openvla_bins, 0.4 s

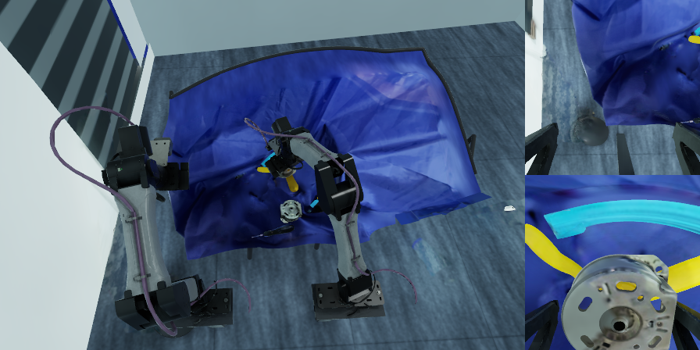R 78 -30 1116, -8 33 94, 83 -51 25, 88. L -253 8 789, -1 4 100, 100 -4 1, 90. Camera 992, -1 -51 -86

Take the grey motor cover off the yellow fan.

128 128 128 128 128 128 203 128 128 128 128 128 128 255
